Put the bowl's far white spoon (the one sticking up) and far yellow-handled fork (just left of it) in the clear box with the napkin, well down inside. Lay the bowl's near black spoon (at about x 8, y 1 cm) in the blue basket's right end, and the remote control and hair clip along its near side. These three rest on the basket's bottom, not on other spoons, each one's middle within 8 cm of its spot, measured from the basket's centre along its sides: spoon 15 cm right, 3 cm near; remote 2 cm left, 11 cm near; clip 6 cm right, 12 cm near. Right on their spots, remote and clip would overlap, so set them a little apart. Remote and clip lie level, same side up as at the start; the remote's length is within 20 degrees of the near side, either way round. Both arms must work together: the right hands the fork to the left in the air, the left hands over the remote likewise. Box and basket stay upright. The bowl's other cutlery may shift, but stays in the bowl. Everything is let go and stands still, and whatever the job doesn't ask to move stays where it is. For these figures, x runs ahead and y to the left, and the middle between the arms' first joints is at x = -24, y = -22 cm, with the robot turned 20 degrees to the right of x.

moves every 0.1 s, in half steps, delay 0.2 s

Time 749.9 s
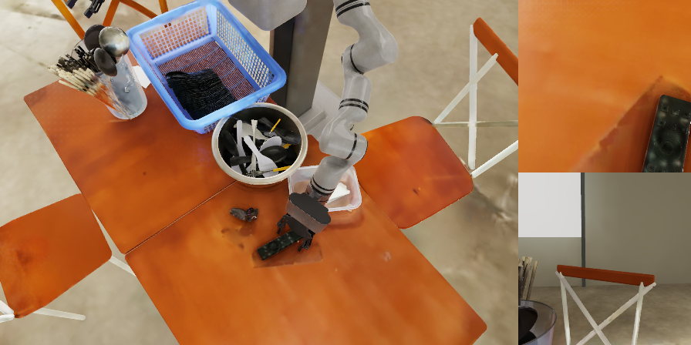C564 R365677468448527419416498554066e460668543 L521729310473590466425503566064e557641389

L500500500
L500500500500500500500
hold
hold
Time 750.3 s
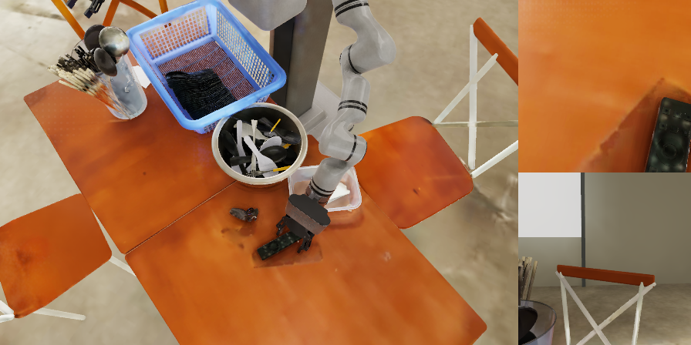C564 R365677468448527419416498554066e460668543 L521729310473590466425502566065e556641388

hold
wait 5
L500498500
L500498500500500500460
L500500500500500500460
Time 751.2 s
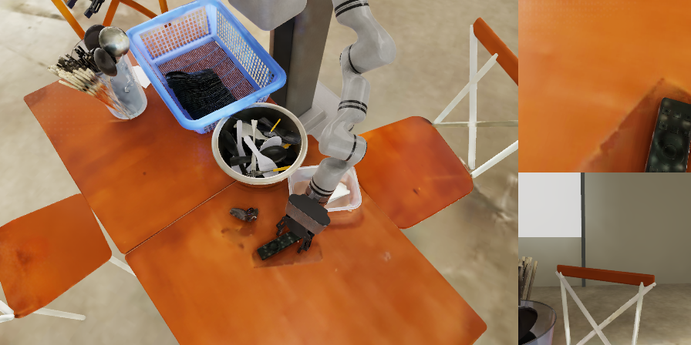C564 R365677468448527419416498554066e460668543 L521729310473590466425503566065e556641389

L503500500500500500460
L501500502500500500464
L500498500500500500467
L499498498500500500467
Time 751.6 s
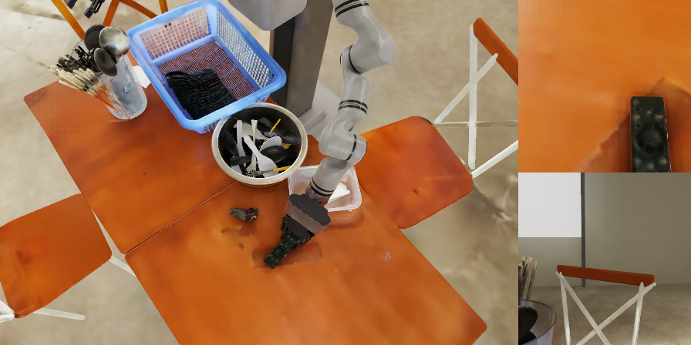C564 R365677468448527419416498554066e460668543 L521729310473590466425503566034e556641389

L499500498500500500467
hold
hold
hold
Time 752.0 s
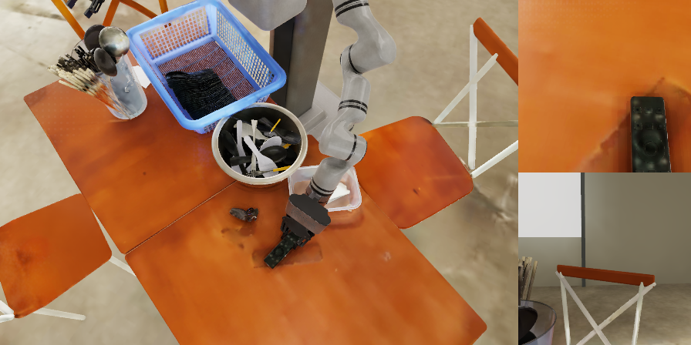C564 R365677468448527419416498554066e460668543 L521729310473590466425503566034e557641389

hold
L500488500
L500478500
L503448500
L505424503
L511402507
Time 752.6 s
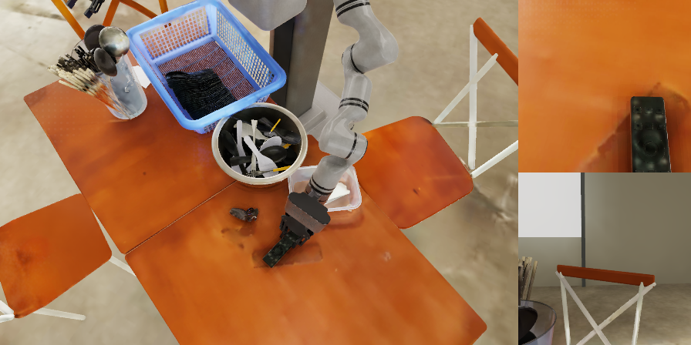C564 R365677468448527419416498554066e460668543 L520724311472590466425501566034e560639389

L514396514
L512436509
L508480501
L505500503
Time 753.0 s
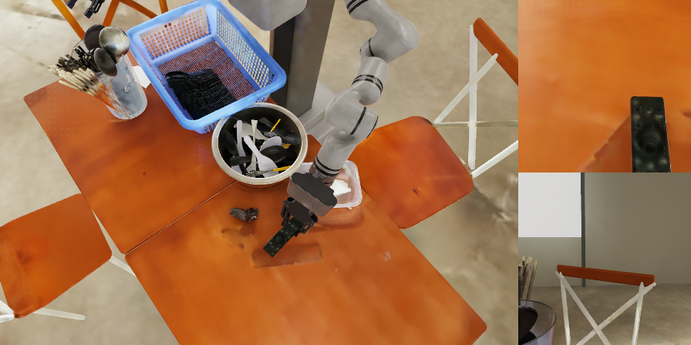C564 R365677468448527419416498554066e460668543 L521706312473590465425503566034e566635389

hold
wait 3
R531502501506490498489 L491476505494512499490
R561504503512478496489 L483456511492522499490
R558504505512478496493e492478555 L485456510492520499490
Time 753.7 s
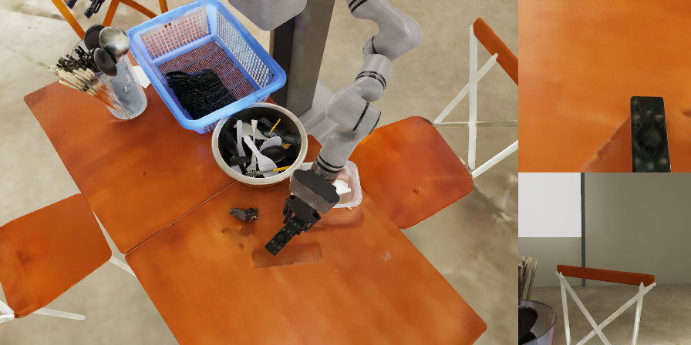C564 R367677468450528418414498552063e459667545 L520705314472590465427504568034e568634389

R557504508513480494489e492474557 L487458510492520499490
R566504509515478493489 L484452512489524499490
R557506508512480496493 L486456508490520500490
R558506503512478496489 L486462514492520499490
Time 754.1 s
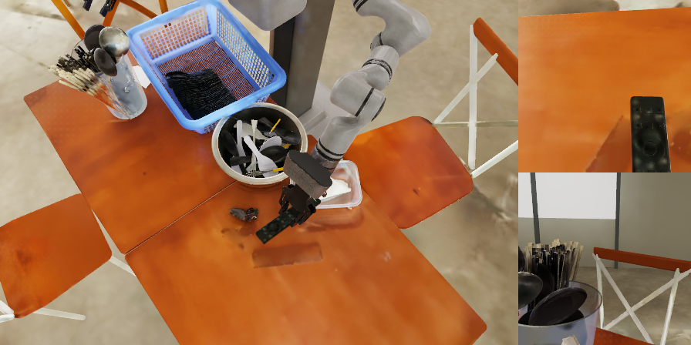C564 R381678469465538414407498537047e458663553 L516695316467587464440509579034e572631390

R569506497513476494490 L481460520490522497490
R563504496512478496493 L479462519492520499490
R561504493510480497500 L479468522492520499490
R566504486509478498500 L473470527492522499490
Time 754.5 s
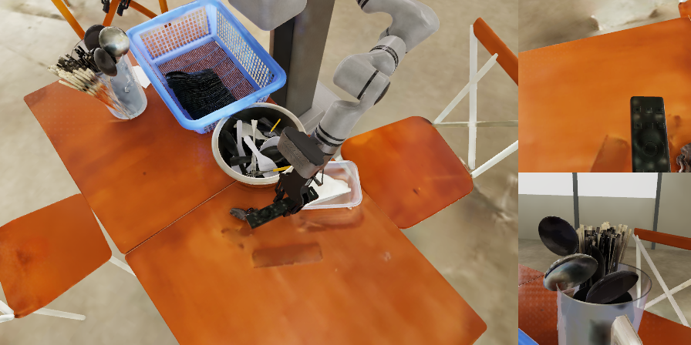C564 R393678468480545413402499521036e456660558 L512687320462585464452515587034e574629391

R569504484509476498500 L470472529492522499490
R567504478506476498505 L474480525492520499490
R567504472503476500505 L477486523490520500490
R569504471501476502500 L479488522490520500490
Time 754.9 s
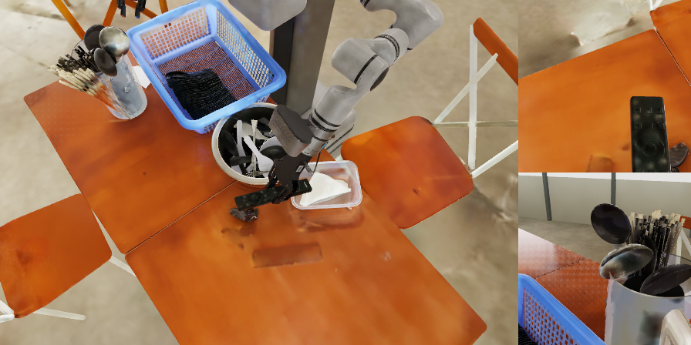C564 R407679465495550414400500506037e454659560 L507682325457583465467521592034e576628392

R544500481500486500500 L486492514494514499490
R541500478500486500508 L482494516494514499490
R555502469503482500508 L477492523492518499490
R566502464503478500505 L474490528492520499490
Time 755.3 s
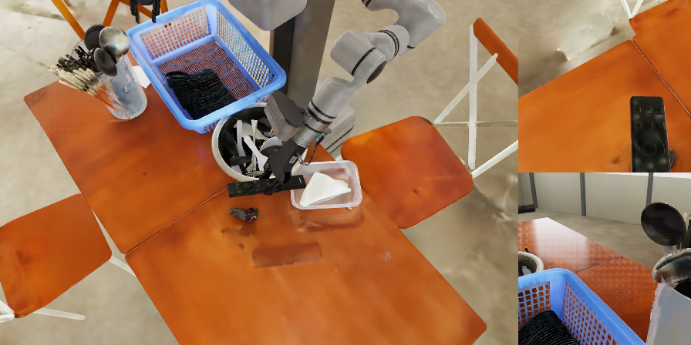C564 R418680460506551414400500493043e452659559 L503680329454582466479527594034e577628393

R540502476500486500500 L484494518496512501490
R537500473500486500509 L482496519496514501490e495514504
R550502460501480502509 L474496525492518499490
R560498453500476500506 L468494533490520500490
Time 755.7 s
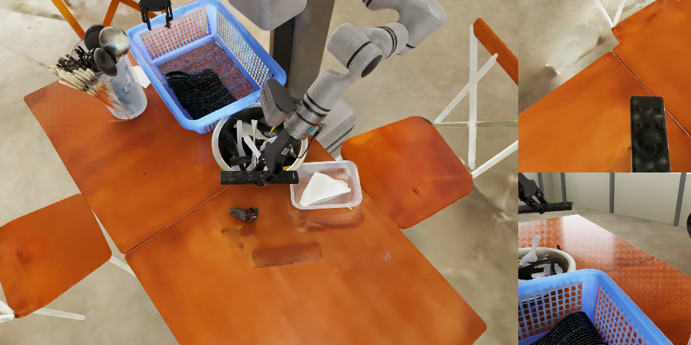C564 R428681454516552416402500481050e449661555 L499678334450581468490531594034e578629394

R536498471500486500500 L478496520494514499490
R534500468499488506500 L481500520496514501490
R544500455500484510500 L472498530493520501490
R551494445500482510500 L466498537492520499490
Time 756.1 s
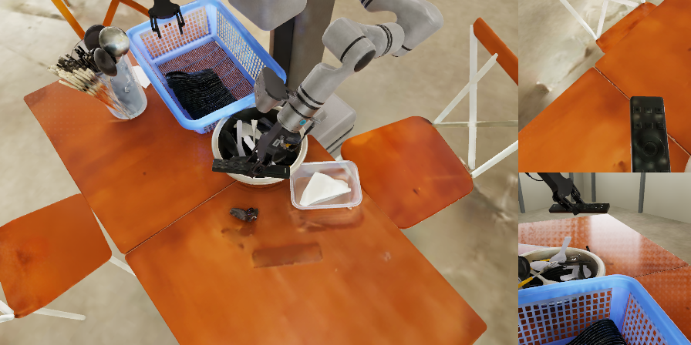C564 R437681447526553420405499469056e444662550 L494677339447579470502536593034e577631394

R531496462499490508500 L477498523494512499490
R529496459499490511500 L478496520494514499490
R533498448500488516500 L471496528493520501490
R542492437499484518500 L464496539491522502490
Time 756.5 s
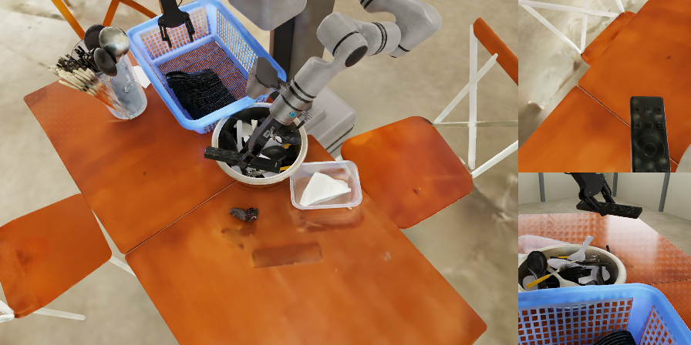C564 R445682438529556422408493460056e440664541 L489677344444578473513541590034e577631394

R526492459499490511500e470494465 L476498524496512501490
R525492457497490512500e466488463 L479498522494514499490
R522496444501490517500 L471496528492518499490
R529490434499486518500 L464496536492522499490
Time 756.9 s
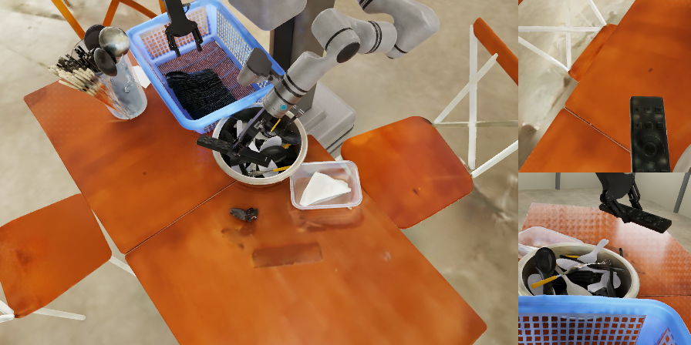C564 R452681428530559425413484453056e435663531 L484677350441577476524545586034e576632394

R522492457498490514500 L476496521493514501490
R521490455500490513500e468476449 L477496523493514501490
R521488443501486517500e458464431 L472498530492518499490
R521482430499484521500 L464496536492522499490
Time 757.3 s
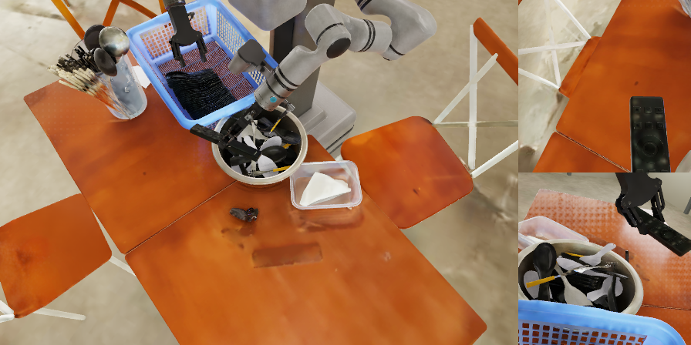C564 R456680418529562427419476447056e429660519 L479676356439576479534549580034e574632393

R515488458500490513500 L476496521494514499490
R517486456499490511505 L491498507
R513484442500488516505e476452435 Le497510502
R517474431498486517500e476438425
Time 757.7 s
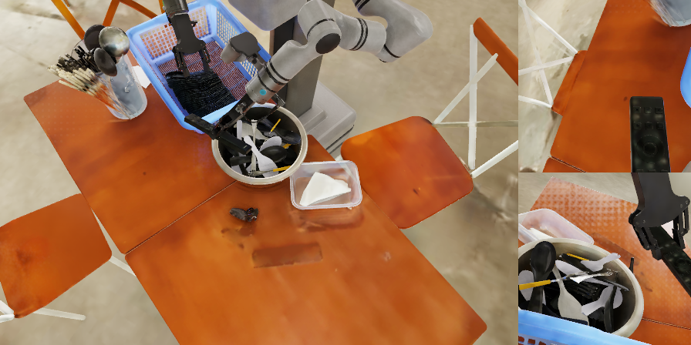C564 R459678407528566430427467440057e424653506 L475676361437576483542552574034e572633392

R508480455499492511500
R507478457500490513500
R504474443501488517500
R505466432499486518500
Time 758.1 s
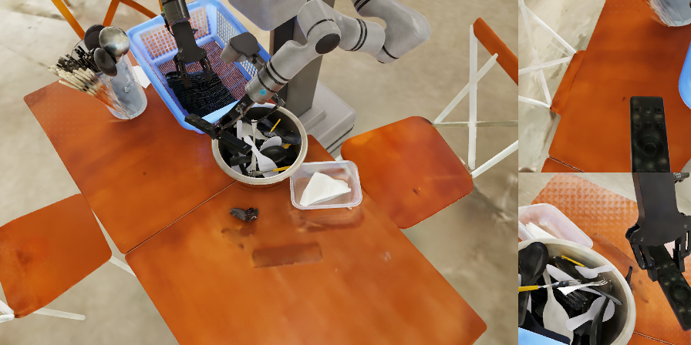C564 R461674396527568432435461435060e421644494 L475676361438576483542552575034e572634392

R505476458499490511500
R505476458499492511505
R501474443500488516505
R505462432498486517500e519426444
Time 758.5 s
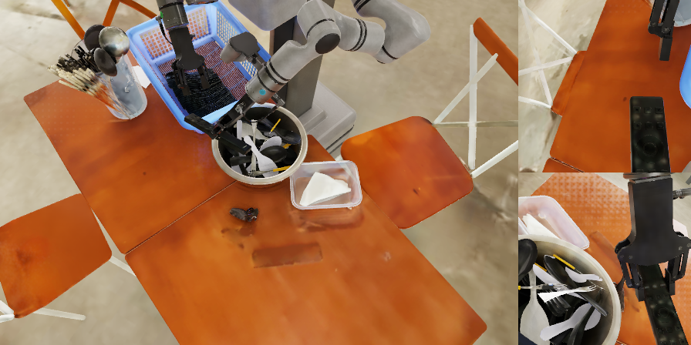C564 R461669386525571434445455430062e423634483 L474676361437576483542552574034e572634392

R505474458499492511500e511446466
R510504467
R510532467
R515536470
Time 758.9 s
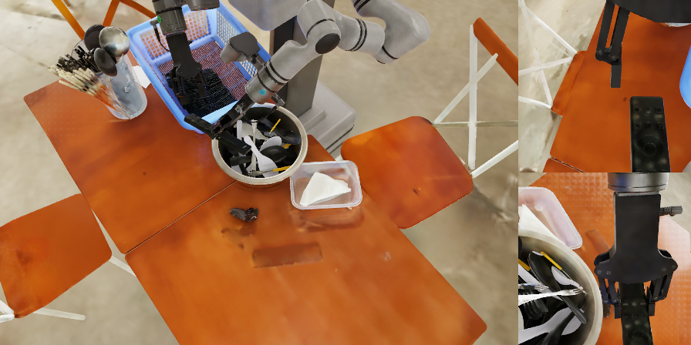C564 R462666375523572435453450428064e426626476 L474676361437576483542552574034e572634392

R513518484
R510516487
R506518482
R508518484
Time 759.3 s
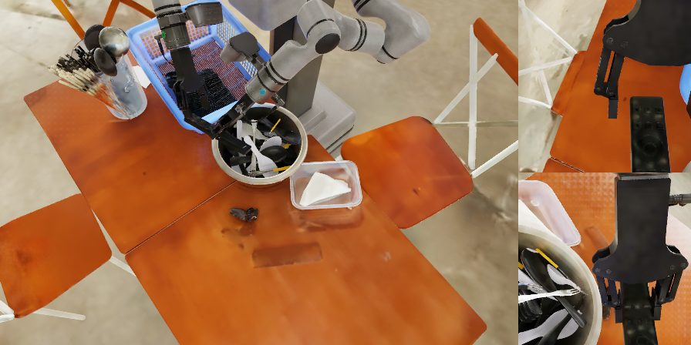C564 R463671371523572435453450428064e429626473 L474676361437576483542552574034e572634392

R510512487e505488493
R510510490e501488494
R503506490
R503508490
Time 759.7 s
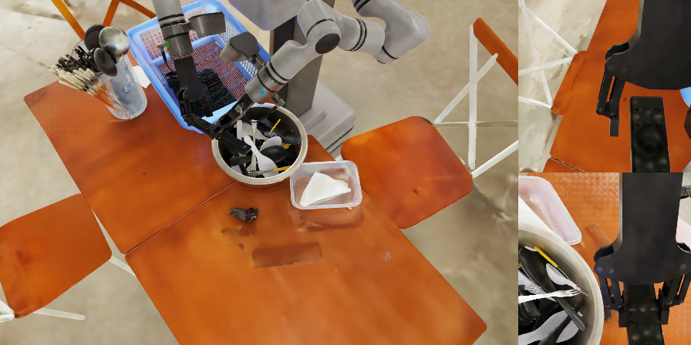C564 R465674368523573435453450427064e431626472 L474676361437576483542552574034e572634392

R505510491
R508508491
R506504495500500500460
R504500499500498500460
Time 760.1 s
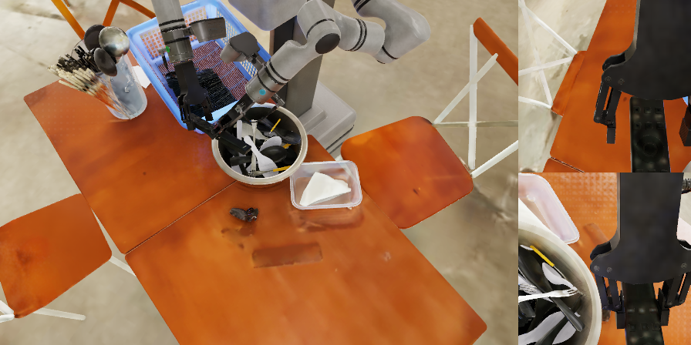C564 R465676366522573435453450428064e432625471 L474676361437576483542552574034e572634392

R502500499500500500460
R502500499500500500466
R502500499500500500467
R502500499500500500467
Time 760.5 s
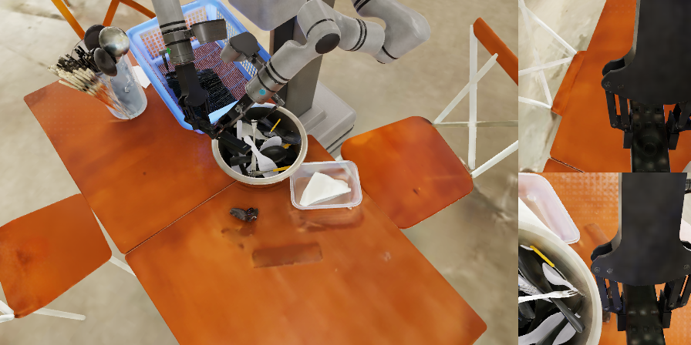C564 R465676366523573435453450427034e433625471 L474676361437576483543552574034e572634392

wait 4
L500500500501500502522
L500500500501500502522
L500500500500500500519
L504504502499500498505
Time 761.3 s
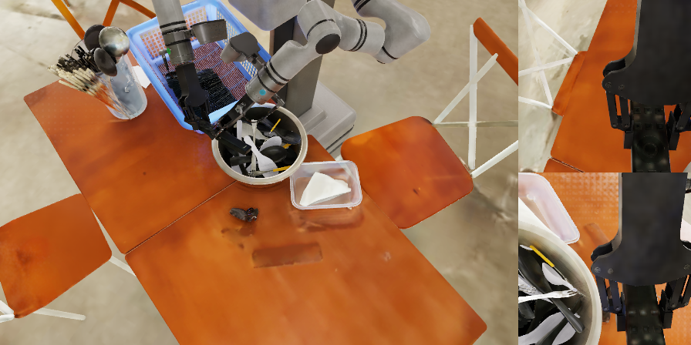C564 R465676366523573435453450427034e433625471 L474675361437575483542552574050e572634392

L504504502
L504504499
L504504499
L522482505492510496500
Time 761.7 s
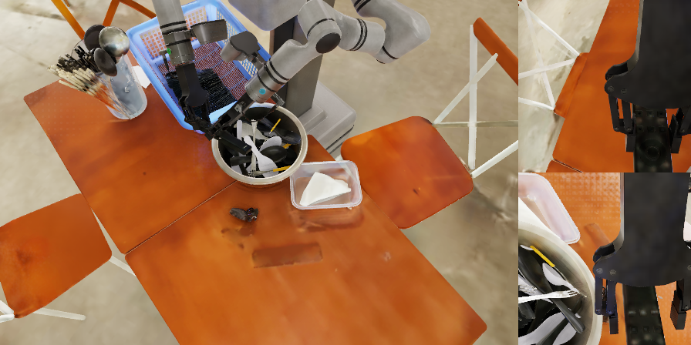C564 R465676366523573435453450427034e433625471 L474675361437575482542553574054e573633392

L541460511482522494500
L539470507487516493500
L532488502488518491500
L530490499484528492500
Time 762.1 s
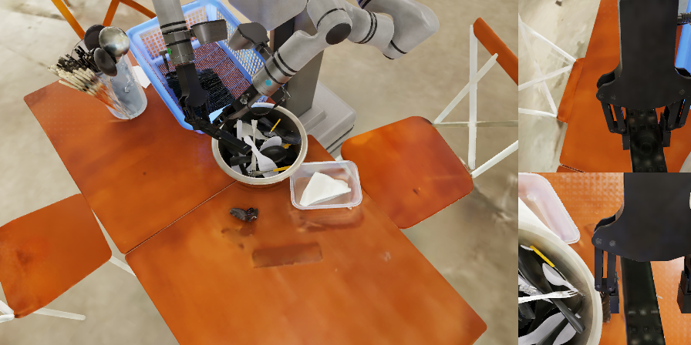C564 R465676366523573435453450427034e433625471 L479669362436575482549557565054e576630393

R506502531506504495490 L523496497487526493500
R514506560511506491490e463504524 L514502499491522492500
R510512571513506490490e460506529 L508502501492522493500
R506510569513508490490 L508502501492522493500
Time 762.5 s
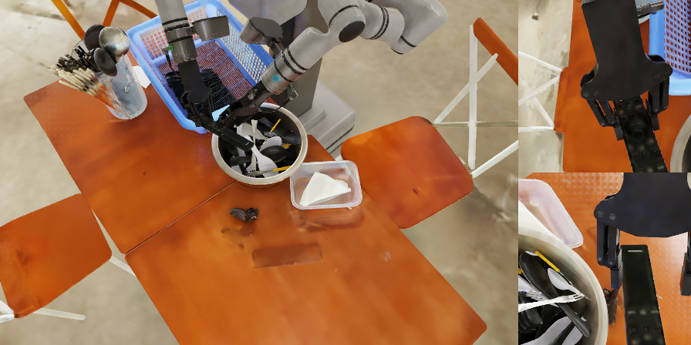C564 R468677372524574437450454426034e430626473 L482667362437576487563561548054e578627393

R509510569512508493490 L508504501492522493500
R509512569512508493490 L507504499491522495500
R507512571514508492490 L507504499492522493500
R506514572514508492490 L508506501492522493500
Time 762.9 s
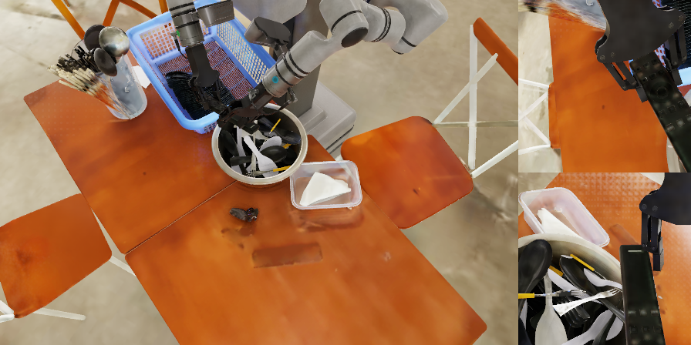C564 R472678388526578443442466426034e424629478 L484667362438578492573561531054e576625391

R509514569513508490490 L508504501491522495500
R505518570513508490490 L508506501492522493500
R502520570514508492490 L507506499492524493500
R500520571514508492490 L507504499492524493500
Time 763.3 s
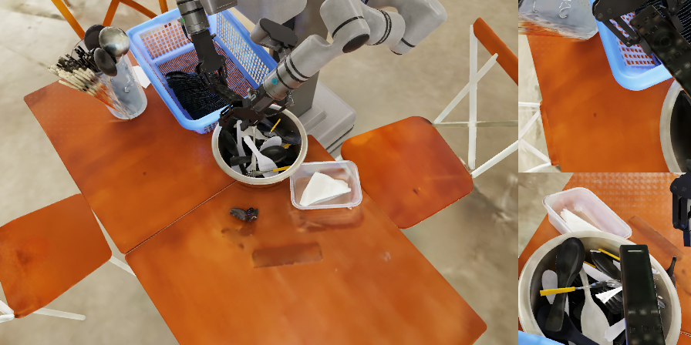C564 R474680401529580448436476427034e421632483 L484668361439579496578560516054e575624389

R499522570513508490490 L507506499492522493500
R495526571513508490490 L507506499491522495500
R493526569514508492490 L507506499491522495500
R491528569514508492490 L507506499492522493500
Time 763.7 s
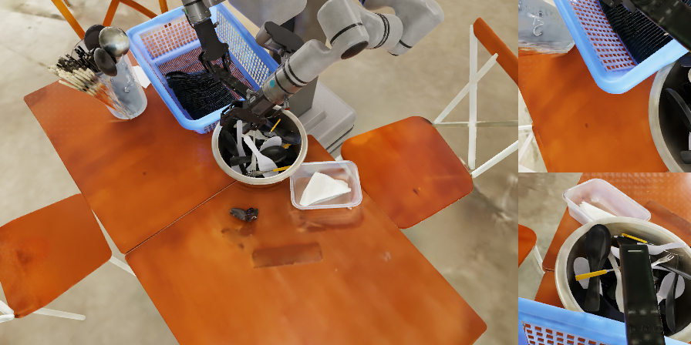C564 R475684415532583454431487429034e417636490 L485668361442581501581558499054e572622387

R491530569515510490490 L507504499491522492500
R488532568514510489490 L507504499491522492500
R489532567513508490490 L507506499491524495500
R489536567515510490490 L507506499491524495500
